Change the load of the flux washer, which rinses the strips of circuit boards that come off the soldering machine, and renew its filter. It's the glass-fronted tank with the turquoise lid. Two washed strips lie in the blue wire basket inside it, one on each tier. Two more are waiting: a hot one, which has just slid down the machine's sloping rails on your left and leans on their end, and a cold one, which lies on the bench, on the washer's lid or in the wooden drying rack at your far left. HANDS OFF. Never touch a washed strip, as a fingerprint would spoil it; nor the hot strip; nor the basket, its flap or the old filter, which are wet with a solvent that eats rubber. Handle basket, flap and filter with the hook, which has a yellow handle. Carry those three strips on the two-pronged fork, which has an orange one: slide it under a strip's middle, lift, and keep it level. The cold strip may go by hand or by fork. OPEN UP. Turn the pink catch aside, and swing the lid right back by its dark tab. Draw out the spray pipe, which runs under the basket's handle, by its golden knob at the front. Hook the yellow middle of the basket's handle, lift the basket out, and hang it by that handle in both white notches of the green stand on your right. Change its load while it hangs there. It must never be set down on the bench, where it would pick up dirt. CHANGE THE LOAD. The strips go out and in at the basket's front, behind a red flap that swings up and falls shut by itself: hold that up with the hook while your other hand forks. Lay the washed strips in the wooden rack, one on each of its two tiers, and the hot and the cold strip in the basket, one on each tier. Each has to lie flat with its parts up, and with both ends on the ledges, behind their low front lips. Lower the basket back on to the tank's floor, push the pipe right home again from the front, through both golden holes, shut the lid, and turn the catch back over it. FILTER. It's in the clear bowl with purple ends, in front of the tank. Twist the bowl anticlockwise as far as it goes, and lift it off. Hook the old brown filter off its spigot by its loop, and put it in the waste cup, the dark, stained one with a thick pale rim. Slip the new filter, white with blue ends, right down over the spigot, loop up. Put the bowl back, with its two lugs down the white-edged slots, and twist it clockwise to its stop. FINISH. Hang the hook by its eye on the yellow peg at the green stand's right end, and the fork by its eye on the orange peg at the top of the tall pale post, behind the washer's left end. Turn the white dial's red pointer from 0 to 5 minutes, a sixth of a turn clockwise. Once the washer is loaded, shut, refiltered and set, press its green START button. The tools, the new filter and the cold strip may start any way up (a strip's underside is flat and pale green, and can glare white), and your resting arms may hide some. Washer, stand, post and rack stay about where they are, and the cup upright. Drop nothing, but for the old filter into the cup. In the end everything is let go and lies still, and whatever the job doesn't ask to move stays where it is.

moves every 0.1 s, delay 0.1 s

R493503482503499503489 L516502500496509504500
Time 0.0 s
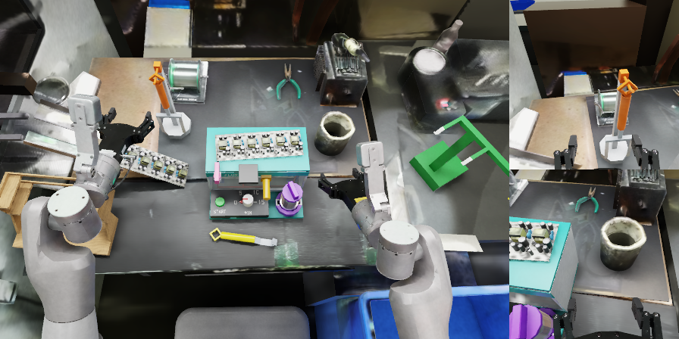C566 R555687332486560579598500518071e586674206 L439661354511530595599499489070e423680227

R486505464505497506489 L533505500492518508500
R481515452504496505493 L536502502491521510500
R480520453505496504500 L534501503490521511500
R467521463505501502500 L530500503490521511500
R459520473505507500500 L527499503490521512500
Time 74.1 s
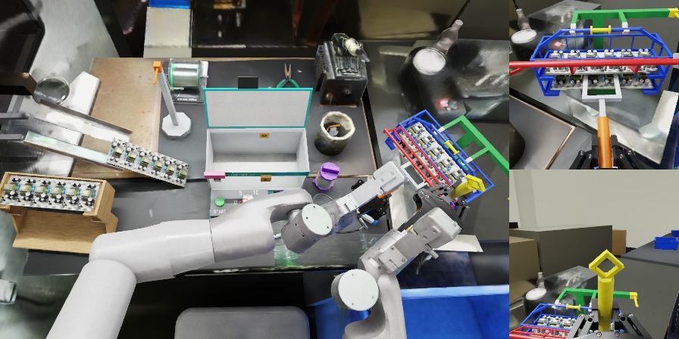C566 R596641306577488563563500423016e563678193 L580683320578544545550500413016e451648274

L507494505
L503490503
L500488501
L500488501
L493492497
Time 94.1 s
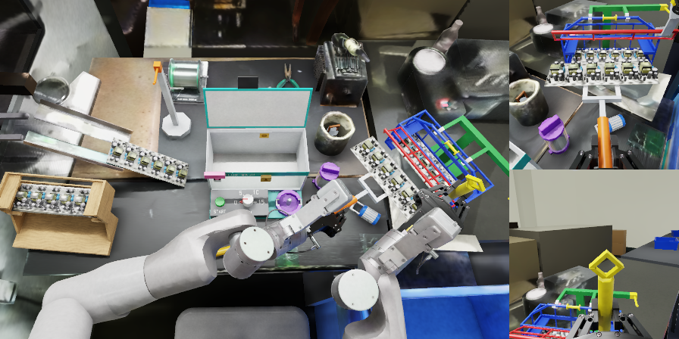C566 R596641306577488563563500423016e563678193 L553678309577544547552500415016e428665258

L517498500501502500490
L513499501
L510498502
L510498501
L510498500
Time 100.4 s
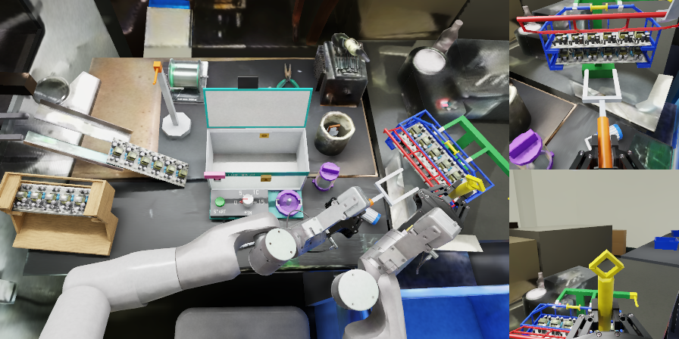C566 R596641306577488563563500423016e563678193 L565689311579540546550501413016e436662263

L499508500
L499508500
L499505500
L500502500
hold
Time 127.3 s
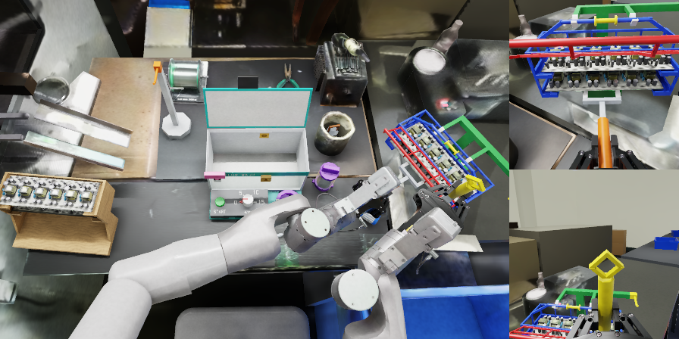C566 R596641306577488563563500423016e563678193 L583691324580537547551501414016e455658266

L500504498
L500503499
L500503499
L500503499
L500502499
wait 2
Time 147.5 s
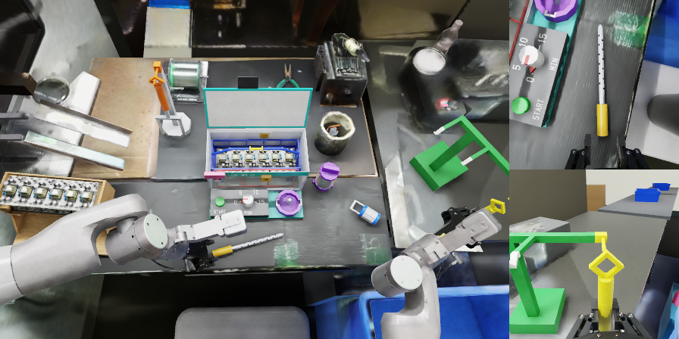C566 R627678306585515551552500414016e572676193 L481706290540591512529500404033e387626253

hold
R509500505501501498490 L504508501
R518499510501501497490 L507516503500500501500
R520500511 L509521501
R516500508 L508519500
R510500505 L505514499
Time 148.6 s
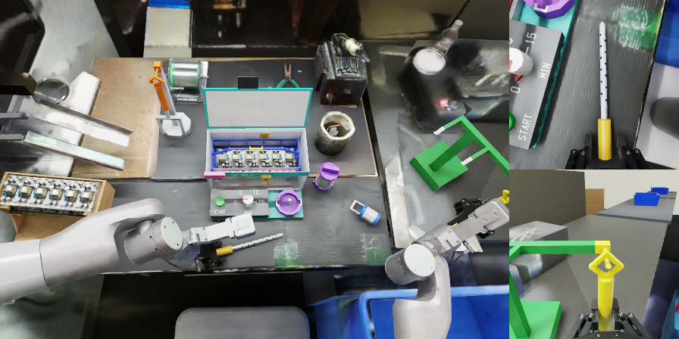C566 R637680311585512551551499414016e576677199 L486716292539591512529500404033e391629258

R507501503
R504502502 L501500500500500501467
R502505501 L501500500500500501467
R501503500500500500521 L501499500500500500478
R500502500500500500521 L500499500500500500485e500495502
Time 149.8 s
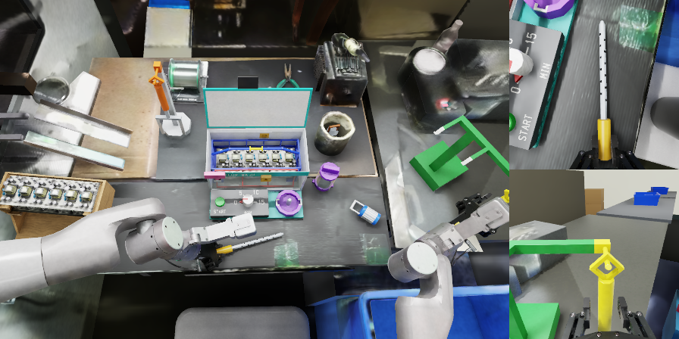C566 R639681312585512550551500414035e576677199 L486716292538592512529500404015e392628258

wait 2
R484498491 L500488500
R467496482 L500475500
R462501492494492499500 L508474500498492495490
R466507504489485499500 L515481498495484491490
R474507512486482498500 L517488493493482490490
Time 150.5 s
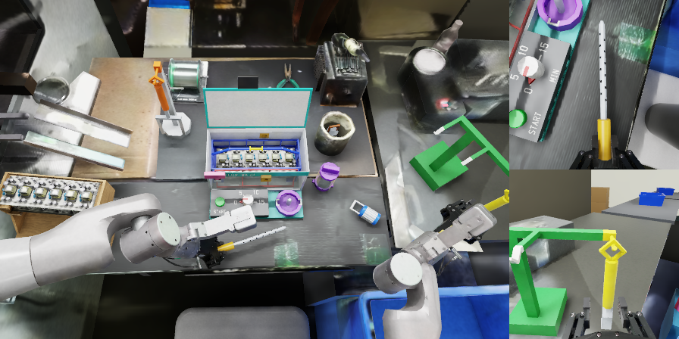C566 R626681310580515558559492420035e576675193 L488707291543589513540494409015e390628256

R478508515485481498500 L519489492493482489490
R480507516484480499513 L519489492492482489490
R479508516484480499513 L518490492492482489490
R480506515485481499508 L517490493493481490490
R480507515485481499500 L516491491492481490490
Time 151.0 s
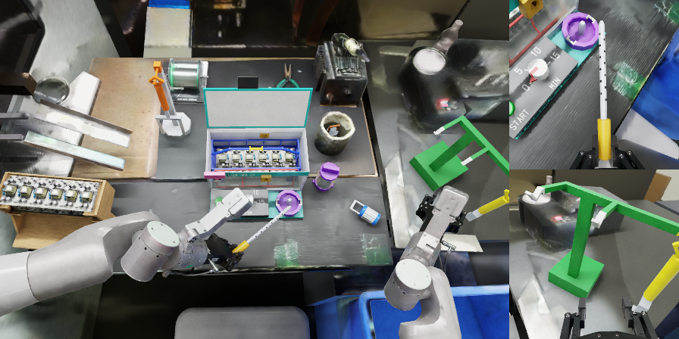C566 R614686317559532574581474447047e587670190 L497701289553583518563475426015e389634252

R480507515485481499500 L516492491492482489490
R481507515485481499500 L515493492492482489490
R482506516485481499500 L515493492492482490490
R483506516485481499500 L516492492492482490490
R484507516485481499500 L517492492491482489490
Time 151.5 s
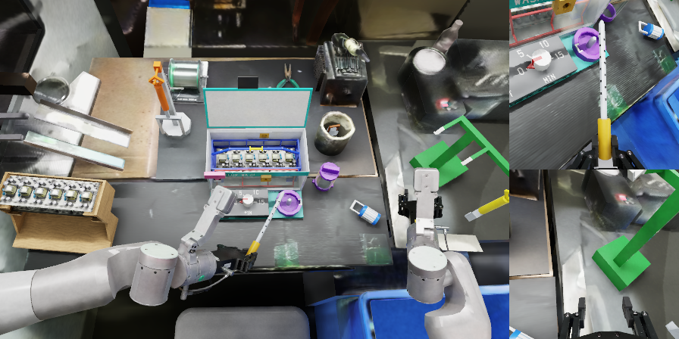C566 R603693323532555577592464487047e602663197 L505697287560574528577454456015e389640249

R485507515485481500500 L516492493491482489490
R489506513484482500500 L514492495492482490490
R492505512484482499500 L514492495492483489490
R494502510484483498500 L512493496492482489490
R496501507483483497500e529452542 L510494497492482489490e510525489
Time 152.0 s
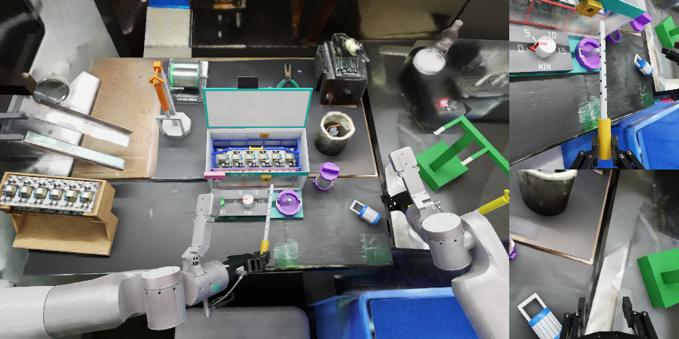C566 R593700327505579561589469533047e618648214 L512692286562566542575434494015e392648247

R497499504483483497500e522452541 L508496496496490493490e507518491
R501496503484484495500 L504500496498498498490
R498494501484485494500
R492495499484485495500
R487495498484485496500
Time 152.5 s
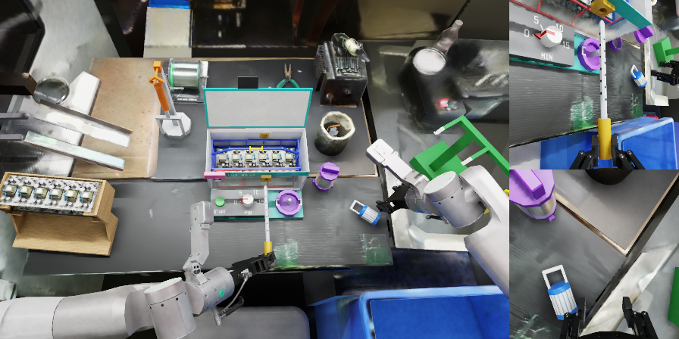C566 R589704324497594533574480564047e624632232 L514691285563564544571429502016e394653245

R483497495483486496500
R474501493482488497500
R468503492481489497500
R478501499489493499500
R492496506
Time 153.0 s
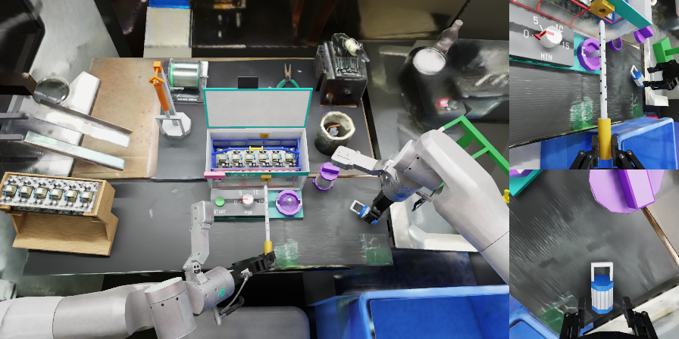C566 R578707317499600499556501583047e618626250 L514691285563564544571429502016e394653245

R501497504e500494502
hold
R502498501
hold
hold
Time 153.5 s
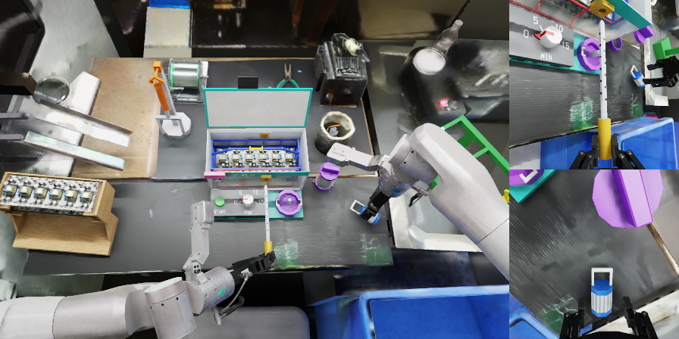C566 R578706318499600499556501583047e617625253 L514691285563564544571429502016e394653245

hold
hold
hold
hold
R501510499499500498500 L500501505
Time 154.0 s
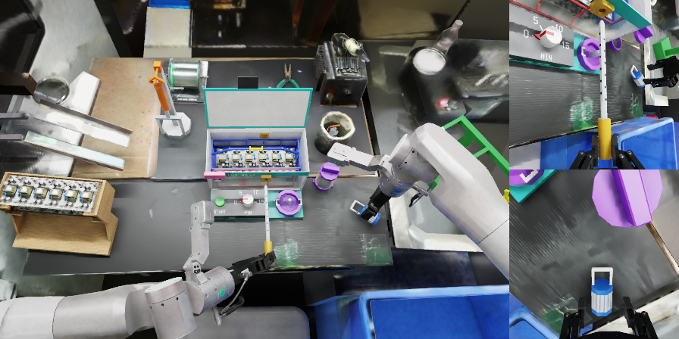C566 R578706318499600499556501583047e617625253 L514691285563564544571429502016e394653245

R502519497497501496500 L500502511501501499490
R501524496496501495500 L500500514
R500523497496501495500 L499501513
R500517498498500497500 L500499515
R500513499e496499506 L500499517
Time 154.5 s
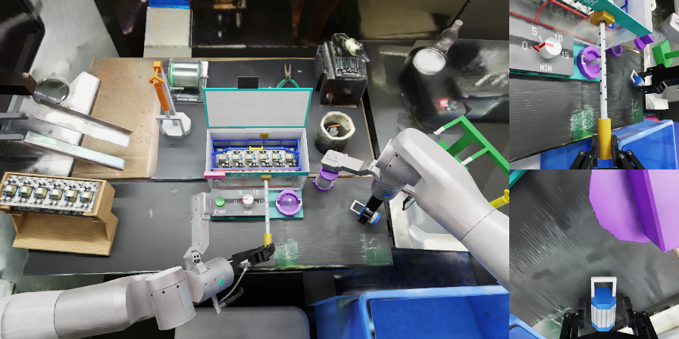C566 R579715317506600495557500582047e614627256 L514692290564564544570429501016e394652246

R500507499e499495504 L500499524
R502501501 L500499528
R500498502500500499474 L500499530
R500500500499500500474 L500499530e507503505
R500500500500500500482 L500499528e508505504
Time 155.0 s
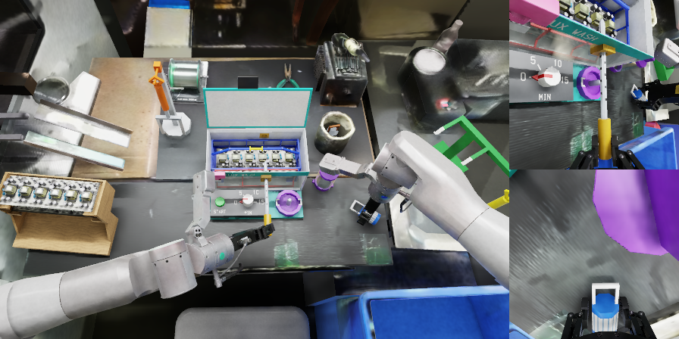C566 R579717317507600495557501582035e613627257 L513692302564564544570429501015e396651249

R500500501500501500492 L500500523
R500500500500501500492 L500500518
R499500500500500500491 L500500510
L500500509
L500500509
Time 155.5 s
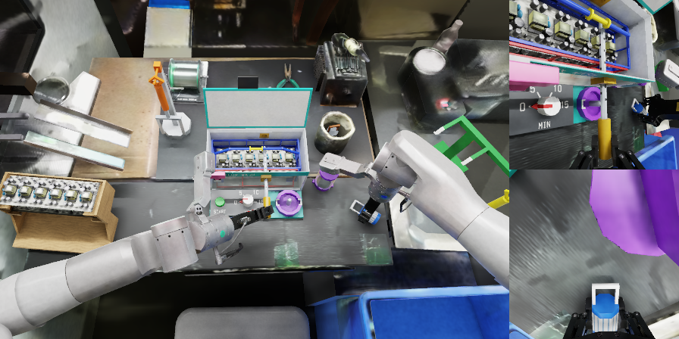C566 R579717317507600495557500582030e613627257 L513692311564563544570429501016e398652251

L500500509
Re500494502 L500500508
Re500494503 L500500508e504505499
L500500508e505506499
L500501507
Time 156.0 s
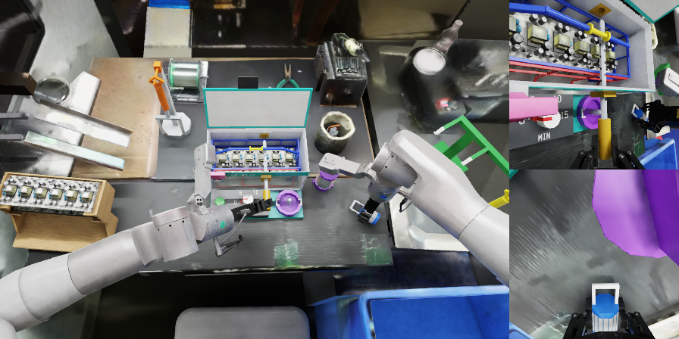C566 R579717317507600495557500582030e613626258 L513691315564563544570429501016e400652252

L500501504
hold
hold
hold
hold
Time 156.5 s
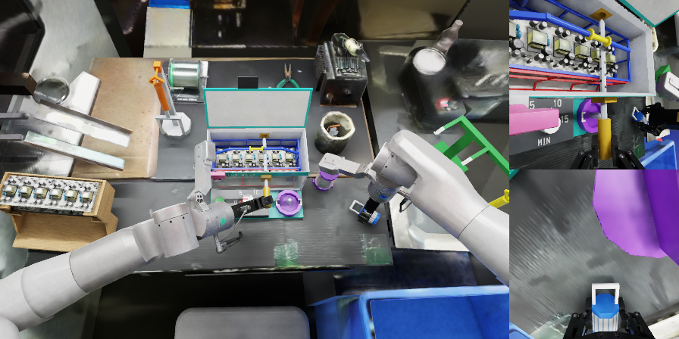C566 R579717317507600495557500582030e613625258 L513692316564563544570429501016e400653252

hold
L500500500
L499499501
L499499505
L499499508
L500499507
L500499506
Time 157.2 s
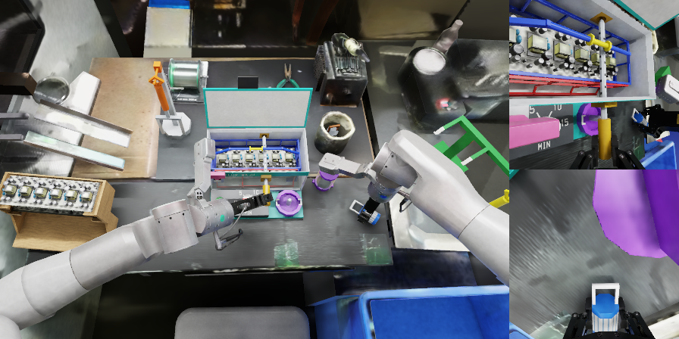C566 R579717317507600495557500582030e613625258 L513691318564563544570429501016e401653253

L500500507e505505500
L500499506e504506499
L500500506500499500506
L500500507
L499500506
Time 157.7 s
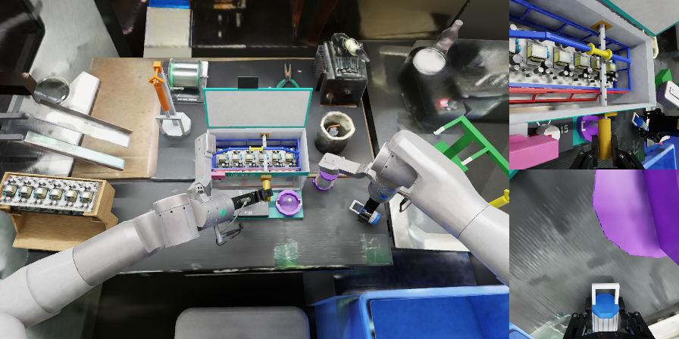C566 R579717317507600495557500582030e613625258 L513691321564563544570429501016e402654253

L499500504
L499500502
L499500502
L499500502
L499500502
L499500502
L499500502
L499500502
R500490500 L500500501500500500518
R500480500 L500500500500500500518
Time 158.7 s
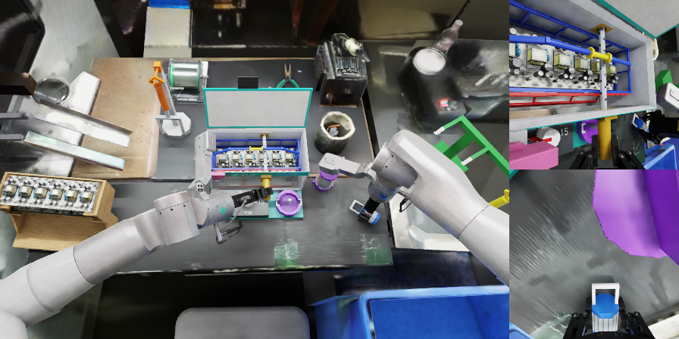C566 R579716317507600494557501582030e614625256 L513692322563563544570429501019e402654253

R489479504507500508490 L487486491500500500514
R477483505514499516490 L474474482
R472488500515499519490 L482464499506498505529
R471491496514499519490 L497462516512497510529e512497515
R467492496513499518490 L507460525515498511519e523499523
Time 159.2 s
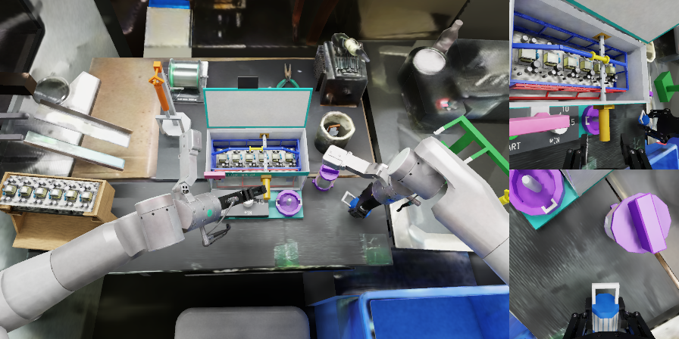C566 R568707319484598513555498583030e620626247 L506682320558565548574433500050e398650252

R464492496513499518490 L506466526514497511500
R460494498513499519490 L502473530513497512500
R461495500513500519490 L500477531513497512500
R462495501513500519490 L496479531514497512500
R464493501513500519490 L495479529514497512500
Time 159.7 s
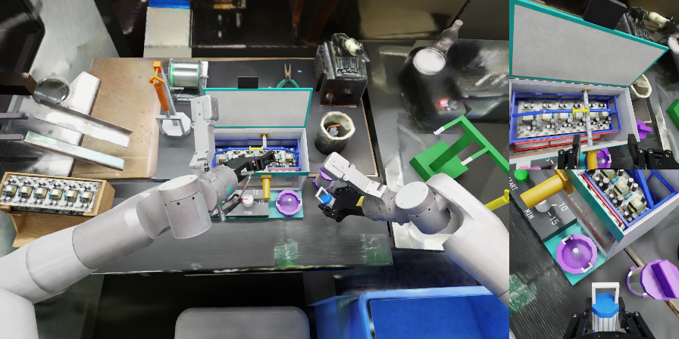C566 R548702321452580536555496583030e624629235 L506668335541562567587452491061e408647263

R468492500513500519490 L495478528513496512500
R470490500513501519490 L496477527513496513500
R476493499512503519490 L498478526513497513500e513479516
R480494499512505519490 L498479525513497512500e513479515
R487500500512506518490 L496480525514496512500
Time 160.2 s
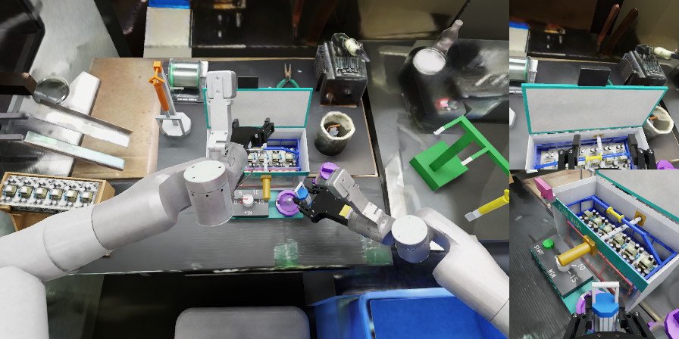C566 R533695323430547554559495581030e624633230 L503657349523552582596476489061e415639271

R489504500512506519490 L497482524513495512500
R491507502512507519490 L497484523513496513500
R491508503512507519490 L496483523514496513500
R493507501506504511490 L497491514508497507500
R497507499500501503490 L500498503
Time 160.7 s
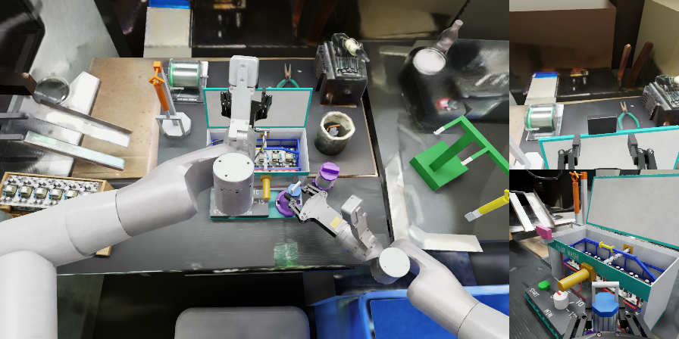C566 R528694324427509568568499573030e619645228 L500649361507535594600499493061e421634276

hold
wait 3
R500503501500500500506 L500503509501501500500
R500507501 L501507518502502500500
R500509501 L499509523
R500510500 L500510523502501500500
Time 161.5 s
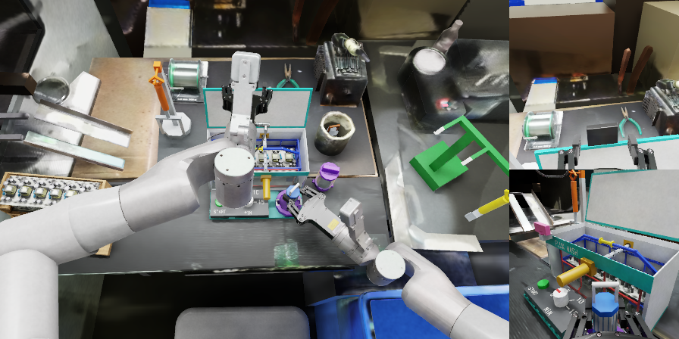C566 R528697325428508569569500572030e617648228 L500650366508532594600500492061e422633276

R499511499 L501506514
R499511499 L499504504
R498513498 L501502499500500500479
R499514498 L501502499500500500479
R500517499 L501499485501502500486
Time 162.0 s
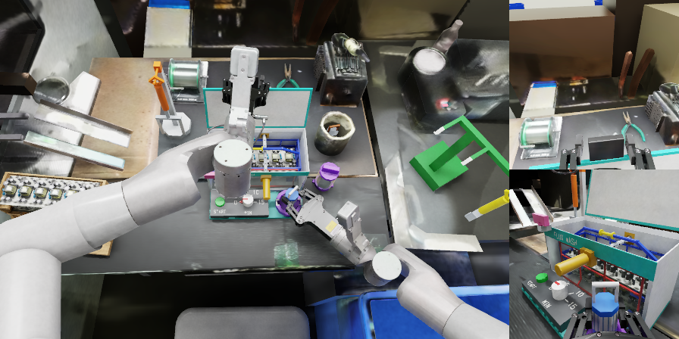C566 R528701325428508568569500573030e615651228 L500651371508530595600500491050e422634276

R501516500 L500497472502503500500
R501511499 L500499465502504500500
R500505499 L500502464502504500500e486515489
R500502500500501499514 L500506465502503500506e488519488
R501502500500501499513 L501510465502503499500
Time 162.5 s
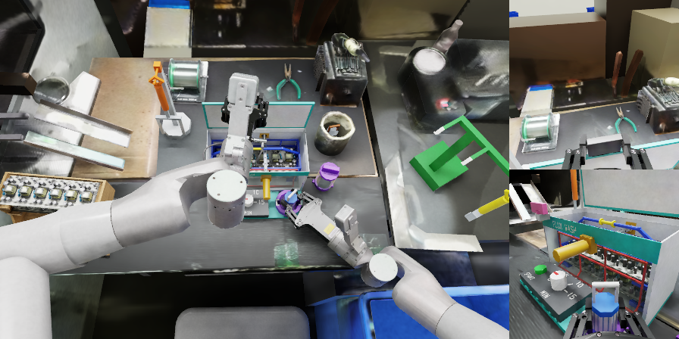C566 R528706325428508569569500572032e613653229 L501650357513526596599501486045e417637273

R500501499499500500510 L501514466
R499501498 L501517466501501499500
L501521468502500499500
L501524469e498529483
L501528472501500500500e499533480
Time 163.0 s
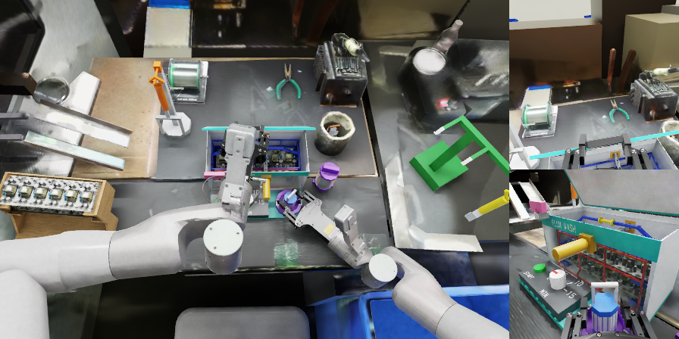C566 R528706325428508569569500572042e613653228 L501656341515521597599501485046e414645268

L501531473501500499500
L501535476501500499500
L501536480e500528477
L501526488e501526477
L500525491498499500500
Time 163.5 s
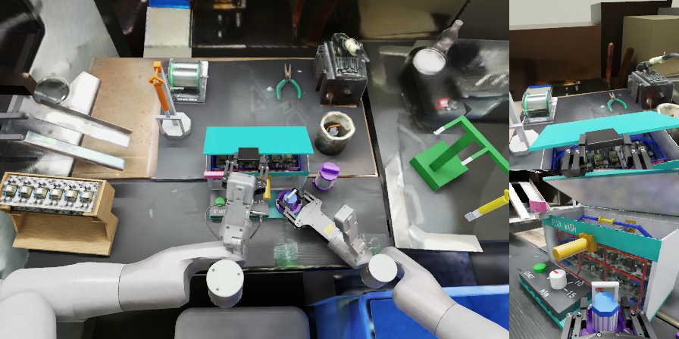C566 R528706324428509569569500572042e613653228 L502668331514516598599501485046e414657259

L500522494501498499500
L500524493500498500500e507522479
L500520495500498500500e506524476
L500517496
L500514497499498500500
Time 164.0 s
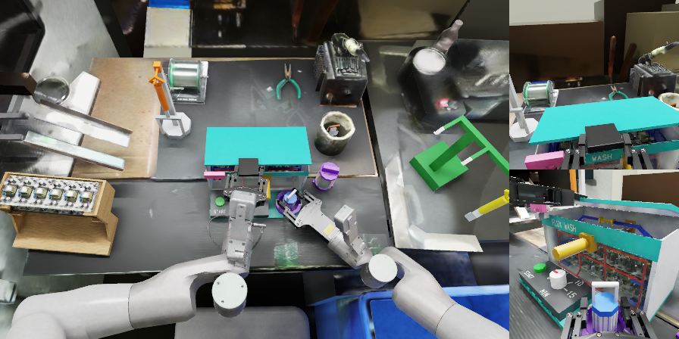C566 R528706324428509569569500572042e613653228 L502677328512514598599500488046e416667250

L500510498e506515482
L500508499e506517478
L500509499
L500509499500499499500
L500509499e507512484
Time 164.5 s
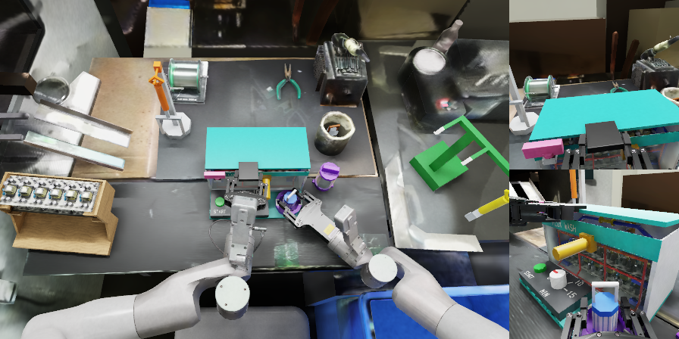C566 R528706324428509569569500572042e613653228 L502680327510514598599500490046e418672244

L500507499e507513480
L500505499
L500503499
L500502500500499500514
L500502500500499500512
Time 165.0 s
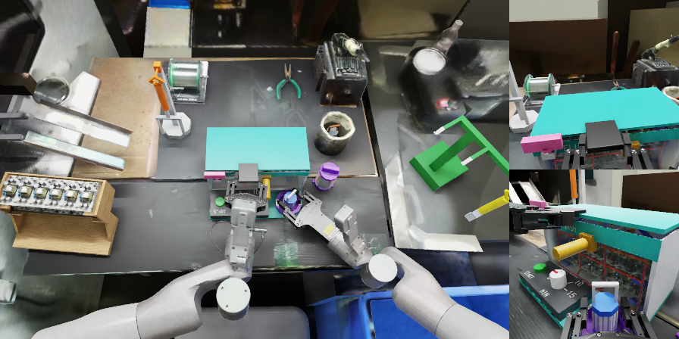C566 R528706324428509569569500572042e613653228 L502682327510514599600500490047e420675239

L500500499500500500509
hold
hold
hold
hold
